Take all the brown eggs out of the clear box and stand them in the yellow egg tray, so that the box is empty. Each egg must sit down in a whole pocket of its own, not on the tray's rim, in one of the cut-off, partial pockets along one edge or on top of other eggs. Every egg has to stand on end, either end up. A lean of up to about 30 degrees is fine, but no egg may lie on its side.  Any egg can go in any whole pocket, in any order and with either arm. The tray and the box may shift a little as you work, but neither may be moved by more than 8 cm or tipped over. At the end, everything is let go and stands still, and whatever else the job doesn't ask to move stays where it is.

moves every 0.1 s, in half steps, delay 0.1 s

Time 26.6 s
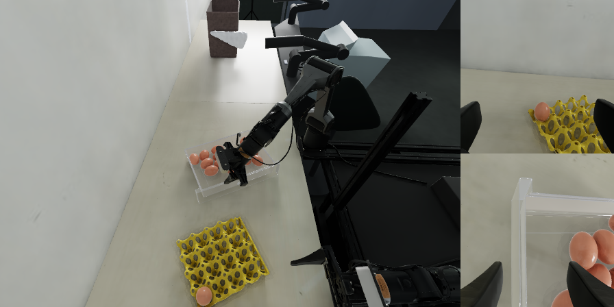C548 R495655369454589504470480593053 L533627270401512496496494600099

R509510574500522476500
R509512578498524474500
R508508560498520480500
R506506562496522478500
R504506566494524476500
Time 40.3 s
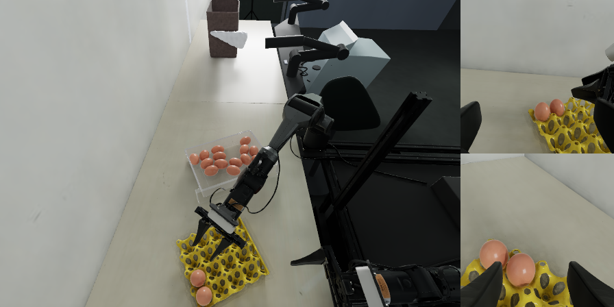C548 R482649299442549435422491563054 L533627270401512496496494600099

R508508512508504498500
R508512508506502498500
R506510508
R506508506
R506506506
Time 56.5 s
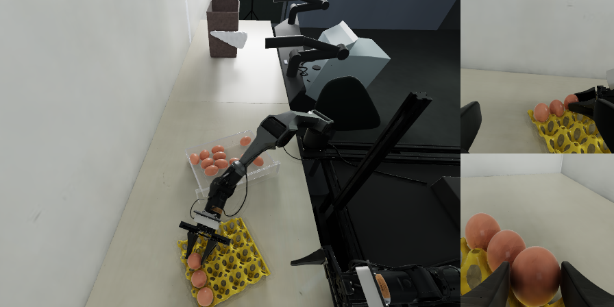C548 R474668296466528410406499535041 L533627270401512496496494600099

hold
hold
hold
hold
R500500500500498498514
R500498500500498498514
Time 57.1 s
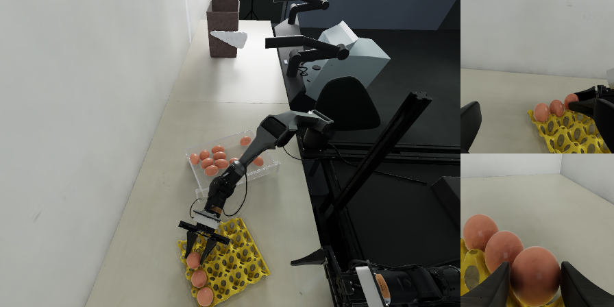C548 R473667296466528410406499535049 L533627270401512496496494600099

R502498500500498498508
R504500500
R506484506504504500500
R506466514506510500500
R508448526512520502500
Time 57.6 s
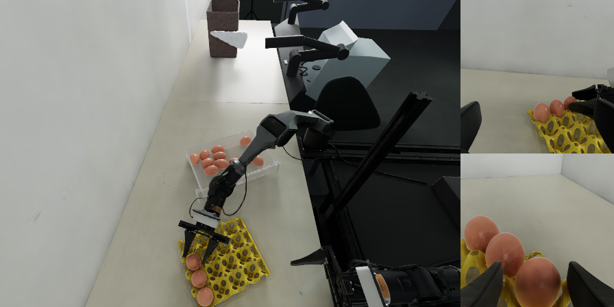C548 R474666298466529411407500536054 L533627270401512496496494600099

R508438536516530504500
R512440542522534502500
R514448548524534500500
R516458556528532496500
R518462560528532494500
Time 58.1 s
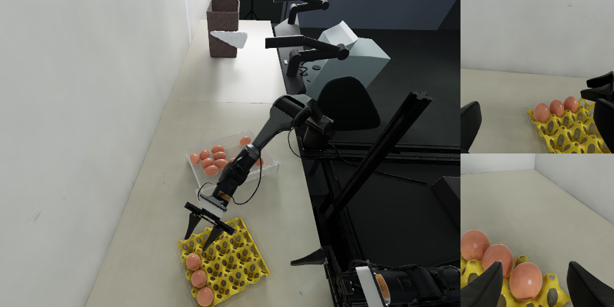C548 R476653306448539424416493554054 L533627270401512496496494600099

R512478544520522496500
R508492524512512496500
R506502510508504498500
R508506506506502498500
R508504504
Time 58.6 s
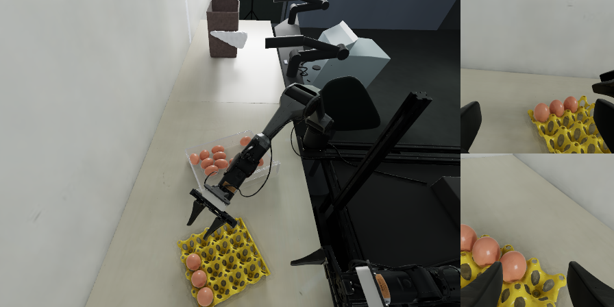C548 R476650311442545432421490561054 L533627270401512496496494600099

R506502504
R504500502
hold
hold
hold
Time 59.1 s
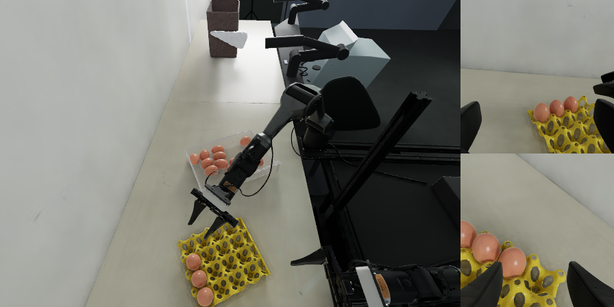C548 R477650311442546433421489561054 L533627270401512496496494600099

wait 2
R508504530504508494495
R516506560510516486495
R514506556510514488500
R514506562510518486500
R513508574512522484500
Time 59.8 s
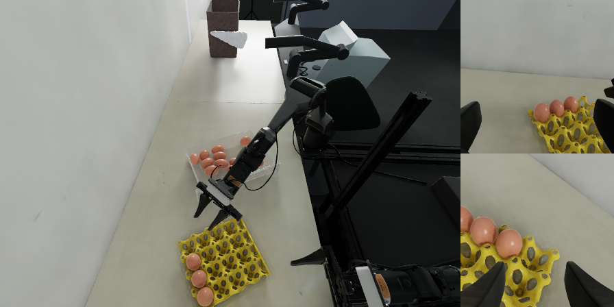C548 R481651319441554440425490565049 L533627270401512496496494600099

R511510578512524482500
R511510584512528480500
R513512586510530480500
R513512578510528482500
R513512580510530480500
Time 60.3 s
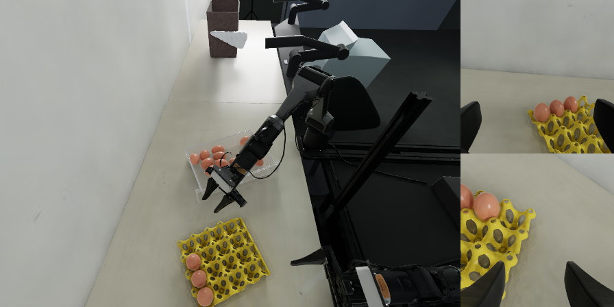C548 R485652335439566456436491576049 L533627270401512496496494600099

R515512586510532480500
R513510576510526482500
R513512578510528480500
R515512582510532478500
R513512568508526482500
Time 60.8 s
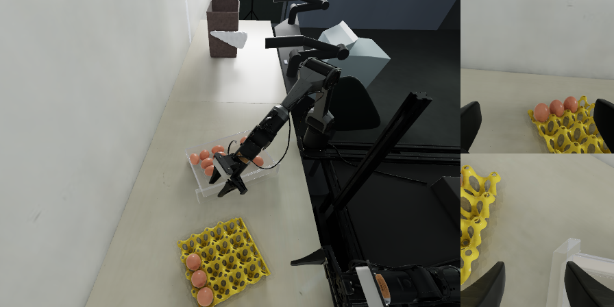C548 R489653351441576473451492587049 L533627270401512496496494600099

R515512572508528480500
R519512578508530476500
R514510560506524480500
R516512562504526476500
R517514568504528472500
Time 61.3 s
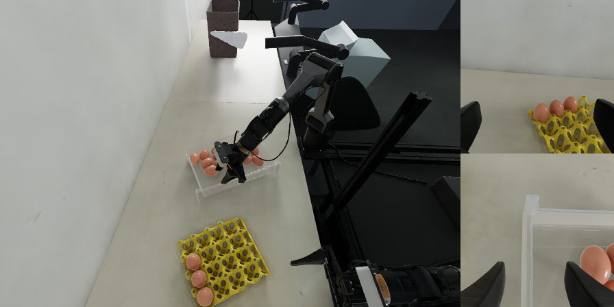C548 R492655364449585488466493594049 L533627270401512496496494600099

R519512574504532466500
R517508574502534466500
R516506566498532466500
R516508562496532464500
R516510558492530462500
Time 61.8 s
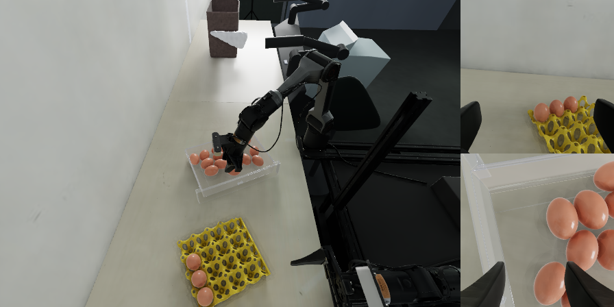C548 R497656379469595499487497599049 L533627270401512496496494600099

R516516556492530462500
R516522552490528460500
R518524548488528460500
R516524542486526460500
R514522534484522464500
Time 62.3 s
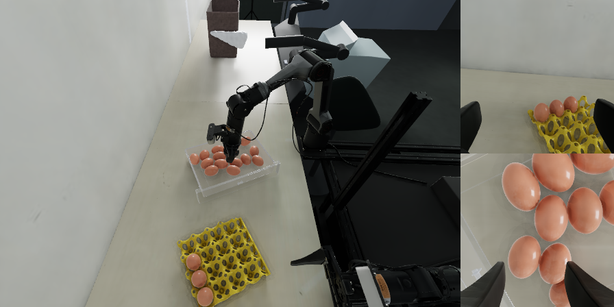C548 R500658390495600495511506599049 L533627270401512496496494600099

R510518526488516472500
R508516520490512478500
R506516516492510482500
R504516516492510484500
R504516516492508484500
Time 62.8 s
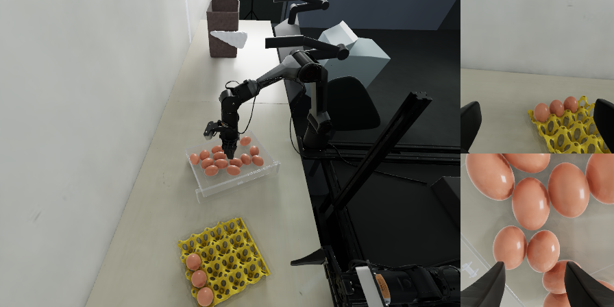C548 R502660394507599489520509598049 L533627270401512496496494600099

R504514516492508486500
R504514516492508486500
R502512510494506488500
R500510506496504492500
R498510502
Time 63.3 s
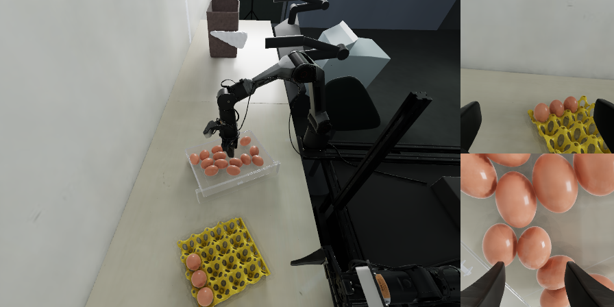C548 R503661397513598485525511596049 L533627270401512496496494600099

R498508500
R498508500
R498508500
R498506500
R500504502
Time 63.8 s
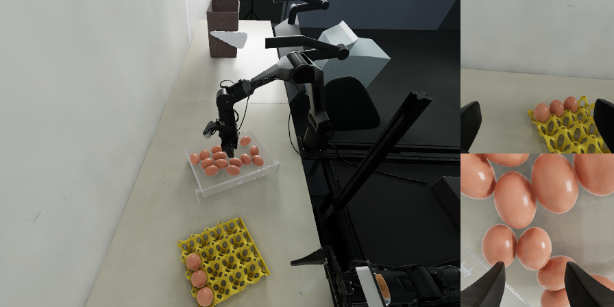C548 R503662397514598484526512596049 L533627270401512496496494600099

hold
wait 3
R506520496500500496500
R512538494500502494500
R514552492500504494500
R514556492500504496500
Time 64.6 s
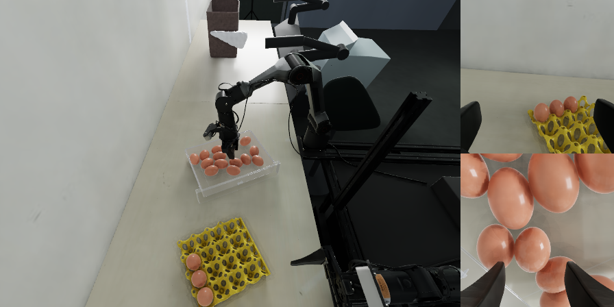C548 R505666397518597484527511596049 L533627270401512496496494600099

R508550492500504498500
R506542492500502496500
R504534492
R504530492500500496500
R504524494
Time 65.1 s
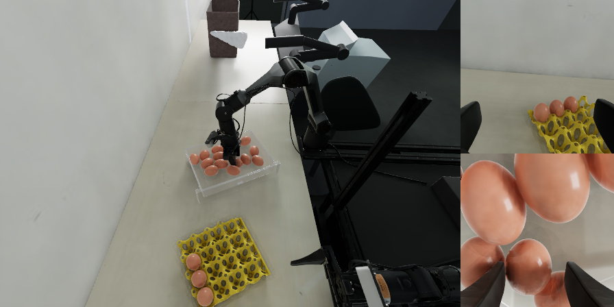C548 R506674396521596483529510595049 L533627270401512496496494600099

R504522494502500498500
R502514494502498500485
R500510496502500500485
R500506498502500502493
R500506498500500502493
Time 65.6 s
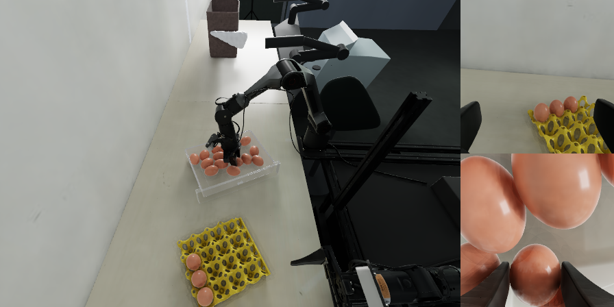C548 R506675396522596483529510595042 L533627270401512496496494600099

R498484498502498510493
R494462498504498518490
R494444498510492530490
R488434498516490540504
R488434496518486546500
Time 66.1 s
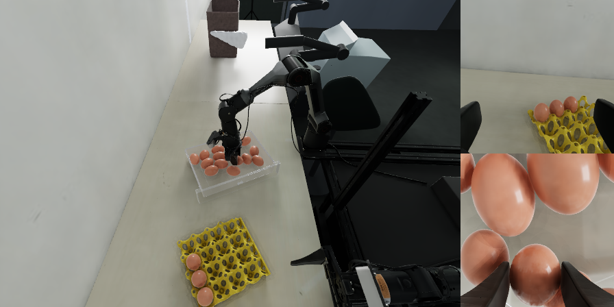C548 R506668395509599489523509597041 L533627270401512496496494600099

R486436494518484548490
R486438488516484548490
R486440484514482548504
R488458490508488534500
R490476496504494520490
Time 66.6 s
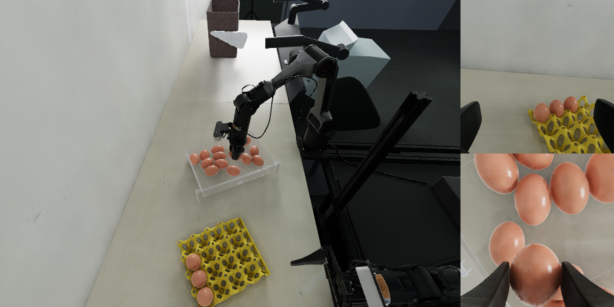C548 R505658392484599497509504599041 L533627270401512496496494600099

R494488500500498510490
R496490502500500508504
R494490500500500506500
R494490500500500506490
R494492500
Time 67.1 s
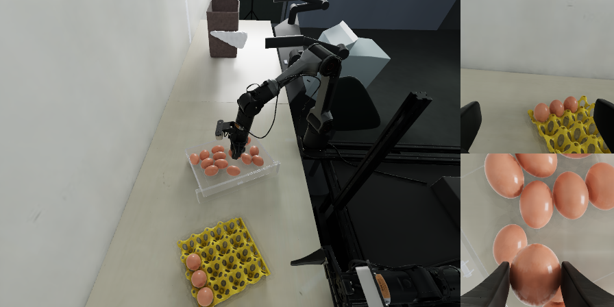C548 R504658392482598497509504600041 L533627270401512496496494600099

R496492500500500504504
R498496500
R500500500500500502490
hold
R502502500500500500504
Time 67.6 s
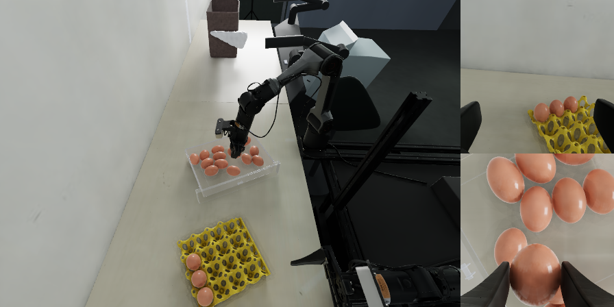C548 R504657392480598497509505600041 L533627270401512496496494600099

R500500500
R500500500500500500490
R490498474502490508490
R478496446504480516504
R467494426504474526500
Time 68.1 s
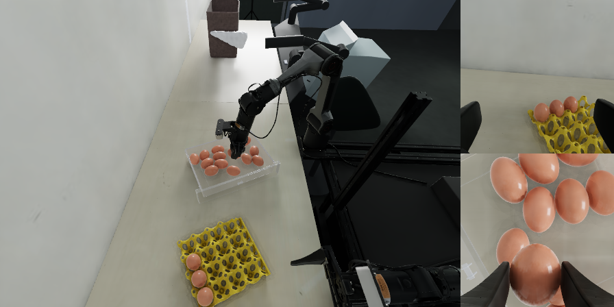C548 R503657389477597497504504600041 L533627270401512496496494600099

R459494418502472530490
R466498440502480522490
R466498440500480522504
R463498432500478524500
R466498444500480520490
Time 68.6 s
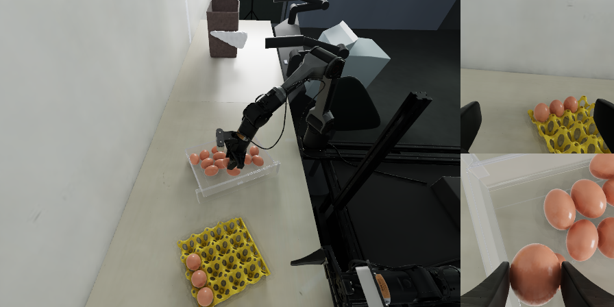C548 R497656374460591492484502599041 L533627270401512496496494600099

R466498436498478522490
R465498428496476526504
R466498440496482522500
R465496432494480522490
R463496426492476524490
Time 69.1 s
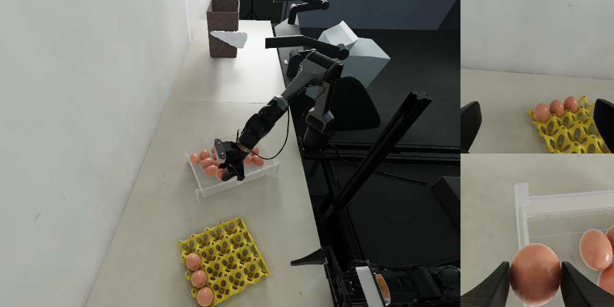C548 R491655361448584483469500595041 L533627270401512496496494600099

R468498436492480520504
R469498430490476520500
R465496424488474522490
R468498436490478520490
R469496430490476522504
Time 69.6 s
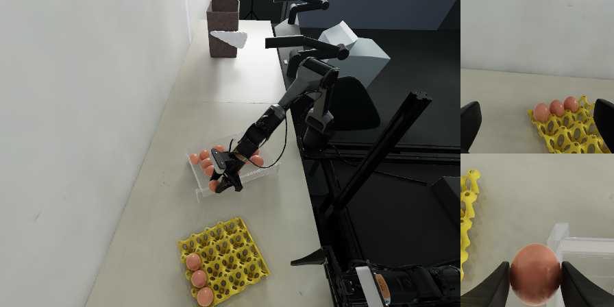C548 R485655348441574468454501589041 L533627270401512496496494600099

R467496424488472522500
R472496438488478518490
R471496432488476520490
R467496426484472524504
R474498440488478518500
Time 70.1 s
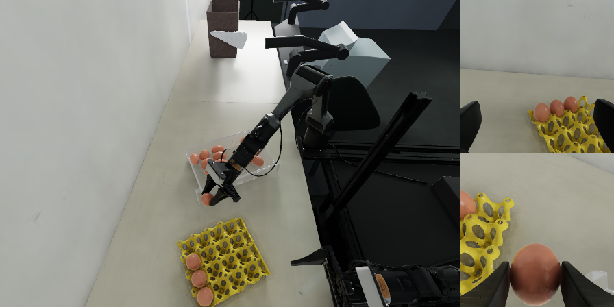C548 R480655336439564454442503581041 L533627270401512496496494600099

R474498438488476520490
R471500432486472524490
R467502422480468526504
R467506422478466528500
R467510430478464526490
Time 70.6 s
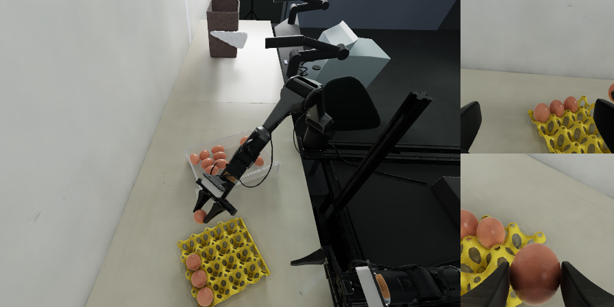C548 R476656321442549435426502568041 L533627270401512496496494600099

R468512436478464524490
R478508460484476516504
R482512466484478512500
R482516468484478510490
R482518470484478510490
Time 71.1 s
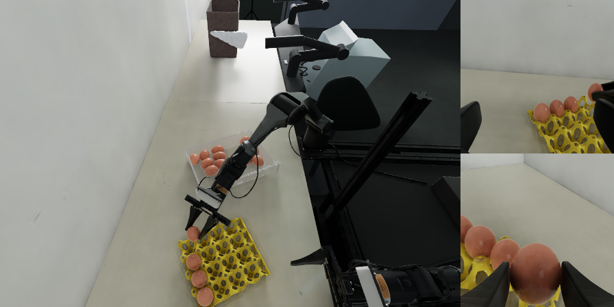C548 R472661310453533418413499550041 L533627270401512496496494600099

R488514482490484506504
R490514488494492504500
R488512492494496502490
R488512494494496502490
R490514494496496502504
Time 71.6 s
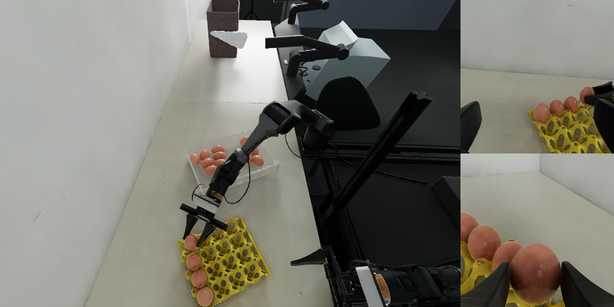C548 R471664307458529414410499544041 L533627270401512496496494600099

R490512496
R490512498498498500490
R490514500
R492512500498500500504
R492510500
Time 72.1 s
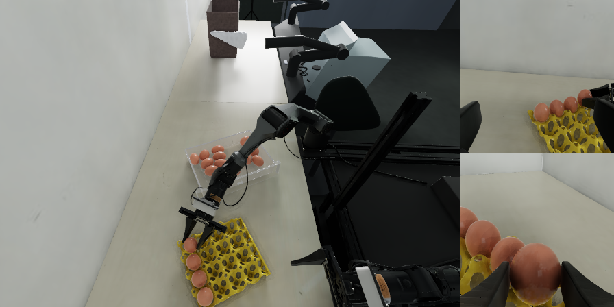C548 R470666307459529413409499542041 L533627270401512496496494600099

R494506500498500500490
R494506500
R496504500498500500504
R496504500
R496502502498500500490
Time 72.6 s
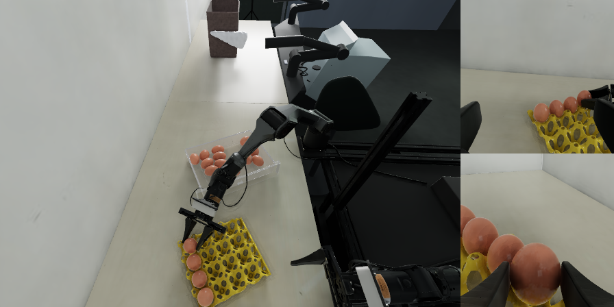C548 R470667307459529413409499542041 L533627270401512496496494600099

R496502502
R498500502498500500504
hold
R498496500500500500490
hold
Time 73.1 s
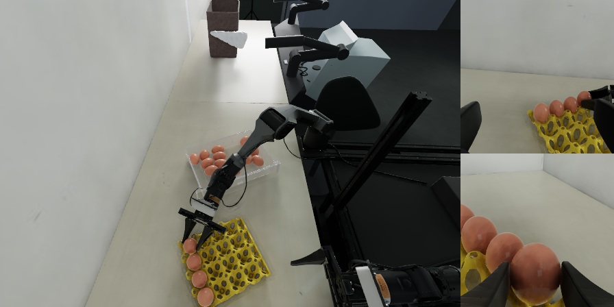C548 R470668307460528413409500542041 L533627270401512496496494600099

R498498500500502500514
R498500502500502500514
R500498502500502500509
R500496500
R502478508504506500500
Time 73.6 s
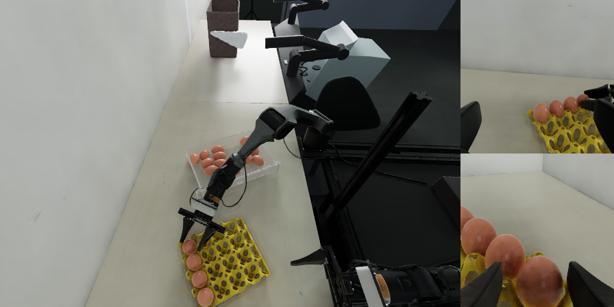C548 R469667307459528413409500542054 L533627270401512496496494600099

R506462514506510502500
R510448526514520502500
R512440536520528502500
R518446542526530500500
R520452548528532498500
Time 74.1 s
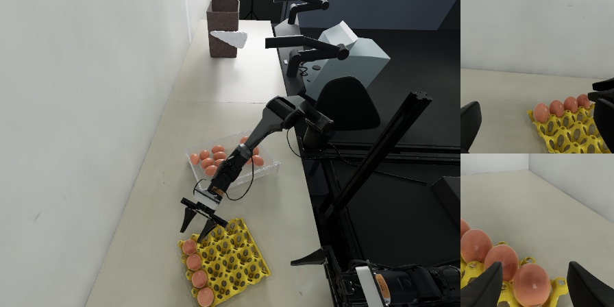C548 R471657312448535422416495554054 L533627270401512496496494600099

R522460554530532494500
R524466560532530490500
R518482542522520490500
R512494524514510494500
R508504510506504496500
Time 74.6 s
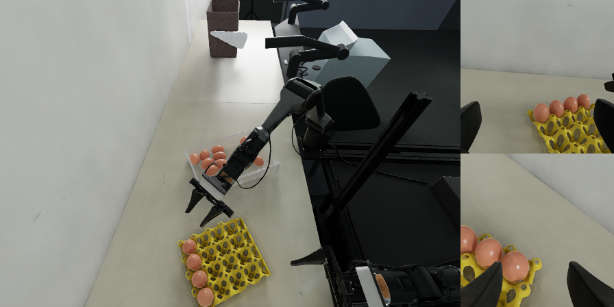C548 R474649321438548438426489566054 L533627270401512496496494600099

R508508506
R506506504
R506504504
R506502502
hold
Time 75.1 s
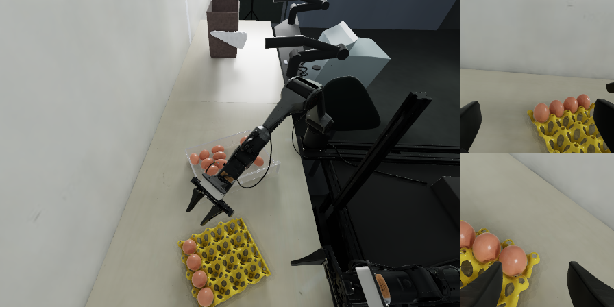C548 R474650322438549439426489567054 L533627270401512496496494600099

hold
hold
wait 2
R508504528504508492500
R518508554508516484500
R525510574510526476500
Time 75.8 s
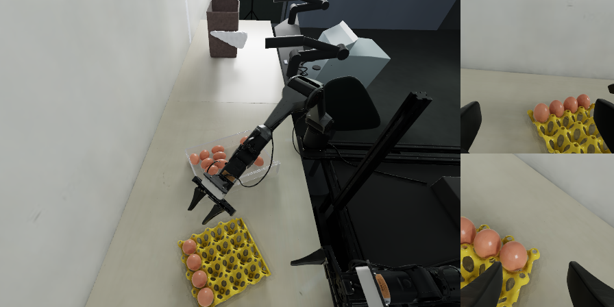C548 R476651325438553442427488568054 L533627270401512496496494600099

R525512582510532470500
R525514586510536468500
R525514586508538468500
R523514586508538468500
R521514584508538470500
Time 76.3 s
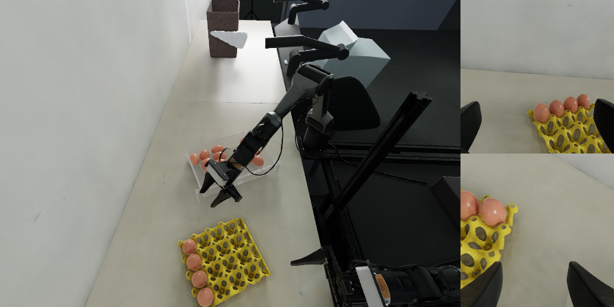C548 R483652341439569462443495582054 L533627270401512496496494600099

R521516582506538470500
R523516580504540468500
R521514576504538468500
R521514572502538466500
R521514568502538466500
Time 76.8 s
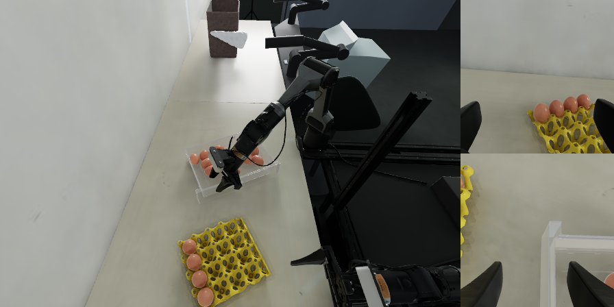C548 R489655358450584482467501595054 L533627270401512496496494600099

R520510564500536466500
R516506558498534468500
R514504556496534466500
R514506552496532466500
R514508550494530466500
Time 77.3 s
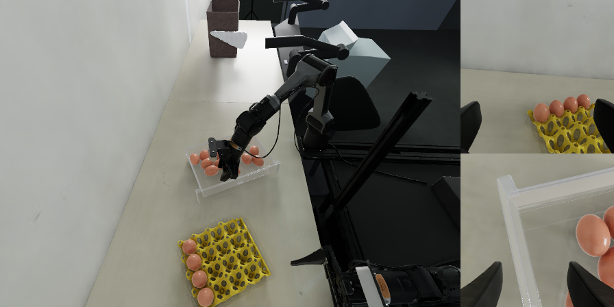C548 R494656369468594490492508599054 L533627270401512496496494600099

R514514546494530464500
R514518544494528462500
R514522542494528462500
R516524542492526460500
R514522538490524462500
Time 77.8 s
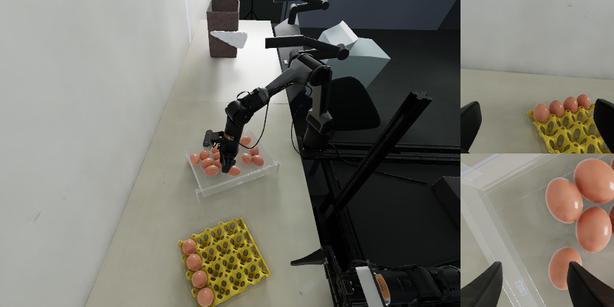C548 R497657377488599490513512599054 L533627270401512496496494600099

R514522534490522464500
R510518526494516472500
R508518520496512478500
R506516518496510482500
R504516518496510484500
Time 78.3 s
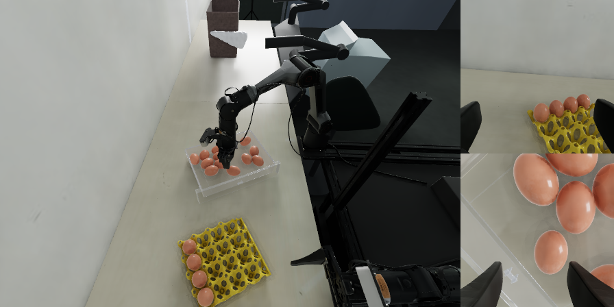C548 R499659382504599485527514595054 L533627270401512496496494600099

R504516520496510484500
R504516520496510484500
R504516518498508486500
R502512512498506490500
R500510506500502494500
